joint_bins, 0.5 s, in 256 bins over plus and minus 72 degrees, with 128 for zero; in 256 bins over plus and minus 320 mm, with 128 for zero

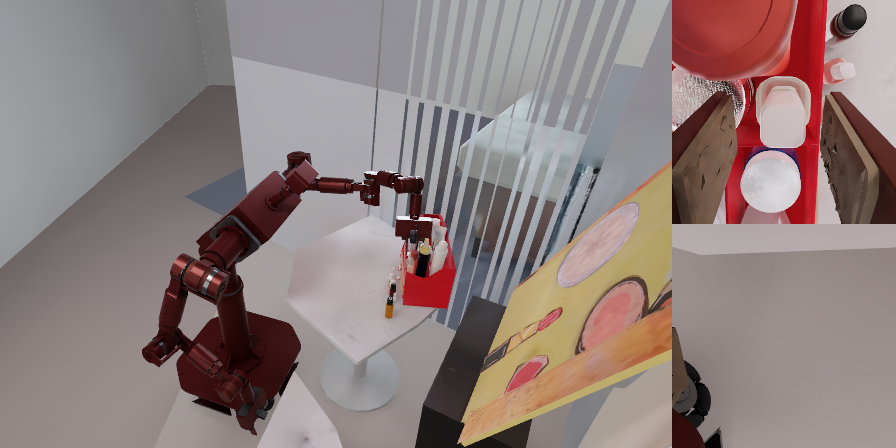R joints 119 -76 -87 -77 19 54 -9, 346 -403 -326, 15 2 -99, 1 -100 -1, 74. L joints -52 86 -18 -46 -90 95 32, 782 199 218, 6 -24 -97, -97 -25 0, 29. Base. Camera 980 -1237 1321, -28 78 -56, 94 34 0

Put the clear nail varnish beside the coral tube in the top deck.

128 128 128 128 128 128 128 255 119 122 121 112 123 140 116 97 128 128 128
